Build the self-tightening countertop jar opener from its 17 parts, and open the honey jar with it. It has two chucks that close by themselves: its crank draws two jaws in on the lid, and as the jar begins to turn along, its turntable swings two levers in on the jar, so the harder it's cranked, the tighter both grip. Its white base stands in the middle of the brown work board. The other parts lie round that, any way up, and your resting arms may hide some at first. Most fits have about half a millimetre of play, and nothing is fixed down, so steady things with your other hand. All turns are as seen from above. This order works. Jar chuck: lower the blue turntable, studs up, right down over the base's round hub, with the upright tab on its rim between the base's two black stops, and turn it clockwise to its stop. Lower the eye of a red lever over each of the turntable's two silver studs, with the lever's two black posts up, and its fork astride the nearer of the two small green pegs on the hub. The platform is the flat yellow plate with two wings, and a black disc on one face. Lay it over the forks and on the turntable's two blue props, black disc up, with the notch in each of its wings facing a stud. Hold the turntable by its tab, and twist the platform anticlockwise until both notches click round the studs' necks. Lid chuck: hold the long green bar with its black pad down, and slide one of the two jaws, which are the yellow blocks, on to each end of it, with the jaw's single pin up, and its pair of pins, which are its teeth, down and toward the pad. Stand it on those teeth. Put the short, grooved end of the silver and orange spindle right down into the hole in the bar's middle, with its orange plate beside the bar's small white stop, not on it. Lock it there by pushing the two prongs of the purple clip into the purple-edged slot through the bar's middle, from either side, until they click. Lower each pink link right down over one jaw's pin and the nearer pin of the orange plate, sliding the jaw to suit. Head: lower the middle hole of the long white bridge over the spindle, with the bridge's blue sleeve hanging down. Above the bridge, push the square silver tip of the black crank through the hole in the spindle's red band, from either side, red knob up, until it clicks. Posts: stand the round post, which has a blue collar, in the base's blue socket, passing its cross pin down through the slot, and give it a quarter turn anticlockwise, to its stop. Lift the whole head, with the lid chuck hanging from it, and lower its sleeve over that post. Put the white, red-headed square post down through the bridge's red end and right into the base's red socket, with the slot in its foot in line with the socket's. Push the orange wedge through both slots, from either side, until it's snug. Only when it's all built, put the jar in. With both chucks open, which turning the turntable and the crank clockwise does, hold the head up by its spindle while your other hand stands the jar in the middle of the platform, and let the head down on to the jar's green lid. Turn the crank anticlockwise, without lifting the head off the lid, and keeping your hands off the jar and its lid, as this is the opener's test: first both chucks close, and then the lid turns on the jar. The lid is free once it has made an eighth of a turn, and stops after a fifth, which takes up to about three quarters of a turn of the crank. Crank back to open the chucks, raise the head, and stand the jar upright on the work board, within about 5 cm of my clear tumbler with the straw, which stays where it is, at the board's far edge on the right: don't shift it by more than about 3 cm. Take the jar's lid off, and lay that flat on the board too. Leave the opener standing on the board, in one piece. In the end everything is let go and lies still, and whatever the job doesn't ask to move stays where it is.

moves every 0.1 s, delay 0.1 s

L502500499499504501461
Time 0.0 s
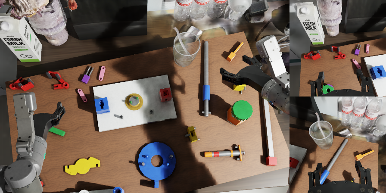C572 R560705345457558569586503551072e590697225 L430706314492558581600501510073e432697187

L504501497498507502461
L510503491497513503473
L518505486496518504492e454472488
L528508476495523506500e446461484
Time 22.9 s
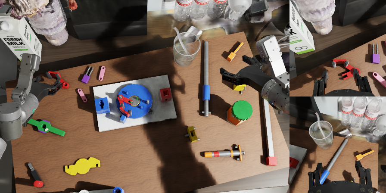C572 R560705345457558569586503551072e590697225 L421734343510571570599500485058e396657224

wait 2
L502506505
L503510509
L503511508
L501509506
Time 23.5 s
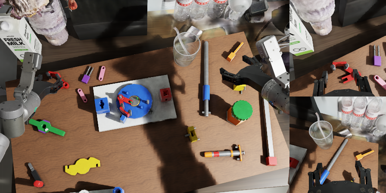C572 R560705345457558569586503551072e590697225 L422736345511571570599500485058e398658226

L501507505
L501506505
L501506505
L501503503
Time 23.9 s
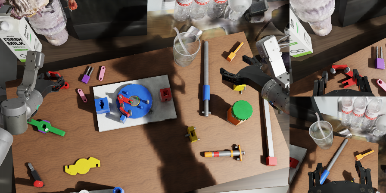C572 R560705345457558569586503551072e590697225 L422739347511571570599500485058e400660229

L501503503
L501504504
L501504504
L500501502500501500472
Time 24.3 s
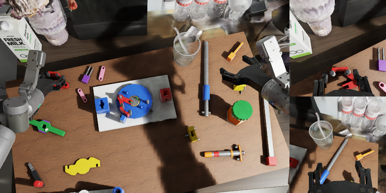C572 R560705345457558569586503551072e590697225 L422740349511571570599500485058e401661230

L500500501500501500472
L499499501500500500482
L499499500500500500489
L500499500500500500489
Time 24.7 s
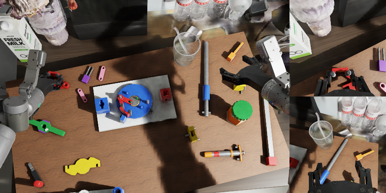C572 R560705345457558569586503551072e590697225 L423741349511571570599500484041e401660231

L500500500500500500489
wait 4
L500492500
L500484500
L507474500501503500490
L516469498501506500490
L536470494500509500490
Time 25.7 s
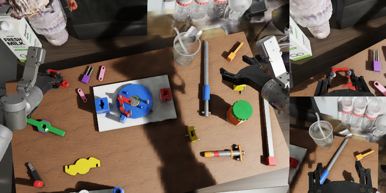C572 R560705345457558569586503551072e590697225 L425734348513571569598500482042e400658230

L551474491500511500490
L560479489501512499490
L561483488501512499490
L563487487500512499490e509510507
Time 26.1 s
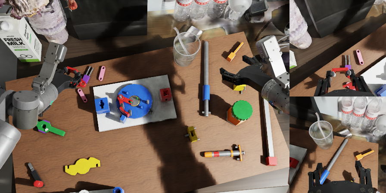C572 R560705345457558569586503551072e590697225 L444725345523571567595500467042e399656231

L563488487500511500490e512512509
L564490487501511499490
L564491487501512499490
L562496486500512500490
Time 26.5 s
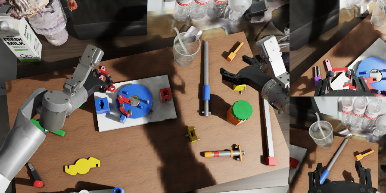C572 R560705345457558569586503551072e590697225 L466721342532570563589500455042e402659234

L563497487500512500490
L553505489500511500490
L542511491501511500490e518511511
L520518496500506500490e512511504
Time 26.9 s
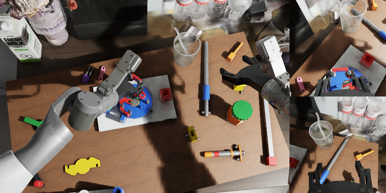C572 R560705345457558569586503551072e590697225 L492721337543570556579501439042e410662242

L507520498
L499512500
L500505499
hold
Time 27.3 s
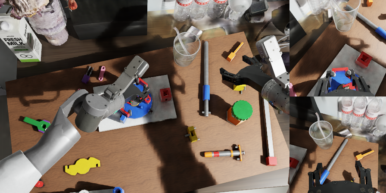C572 R560705345457558569586503551072e590697225 L495726336545570555577500436042e413664243

hold
L501501500500501499490
L501502501501502499490
L499504501
L499505500
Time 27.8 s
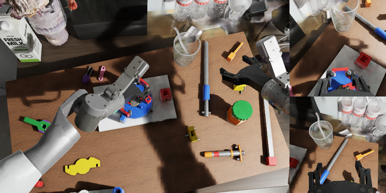C572 R560705345457558569586503551072e590697225 L496727337547570555576500435042e413665243

L499505500
L500506499
L501506499
L501505499
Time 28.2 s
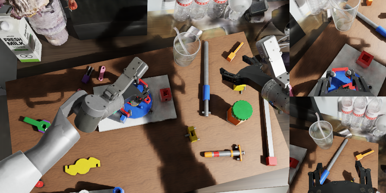C572 R560705345457558569586503551072e590697225 L495728337546570555576500435042e413665242

L501506500
L500506500
L500506499
L500506499
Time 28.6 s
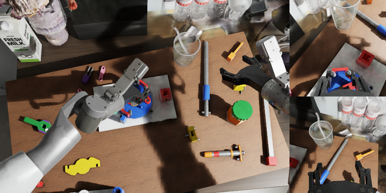C572 R560705345457558569586503551072e590697225 L496730337547570555576500435042e413665242

L501506500
L501506500
L500506499
L500507500
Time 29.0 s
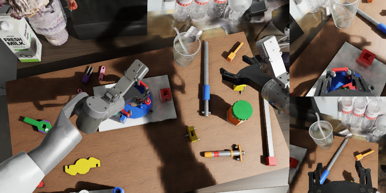C572 R560705345457558569586503551072e590697225 L496732337547570555576500435042e414666242

L500507500
L500506500
L500503500
hold
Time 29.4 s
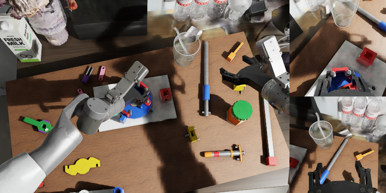C572 R560705345457558569586503551072e590697225 L496734337547570555576500435042e414667242

hold
hold
L500501500500500500514
L500501500500500500506
hold
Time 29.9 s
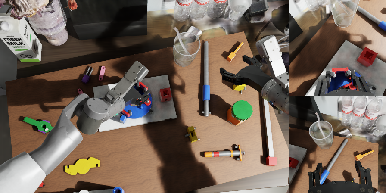C572 R560705345457558569586503551072e590697225 L496734337547570555576500435047e414667242

hold
hold
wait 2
L497495496
L493489491
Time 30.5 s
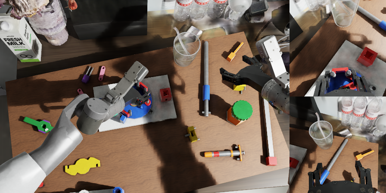C572 R560705345457558569586503551072e590697225 L496734336547570554576500435048e413666242

L484480484498502502500
L479473479497505505500
L469472470496509510500
L461476459494513514500
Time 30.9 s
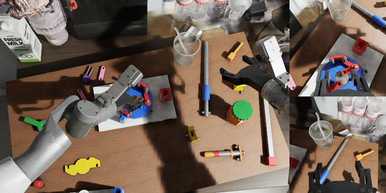C572 R560705345457558569586503551072e590697225 L489727328546575549572501431048e407661238

L456484455493514516500
L456488454493513516500
L456493453493513515500
L456495453493513515500
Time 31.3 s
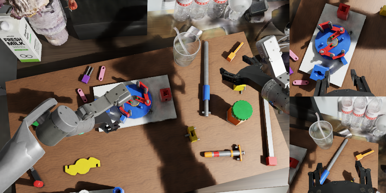C572 R560705345457558569586503551072e590697225 L473722308536588530556506417048e397647232

L455500452492513516500
L456502452492514516500
L456508452492514516500
L457513453492514517500
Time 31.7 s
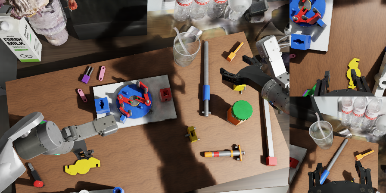C572 R560705345457558569586503551072e590697225 L455723287519597513536505407048e391636225

L468521463492513515500
L478526473493511512500
L490524486496506507500
L497521495498502503500
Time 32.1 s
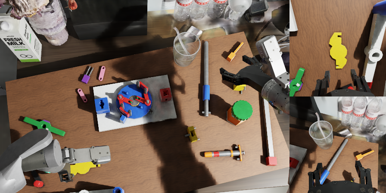C572 R560705345457558569586503551072e590697225 L444732274501600501519501402048e391631225

L499512499
L499504499
hold
hold
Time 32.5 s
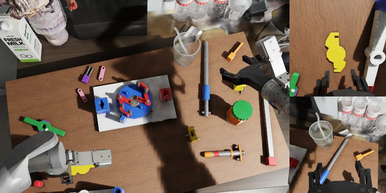C572 R560705345457558569586503551072e590697225 L443736273500600500517500402048e392633227

L500507500
L501512500
L501512498
L501510499
L500509499
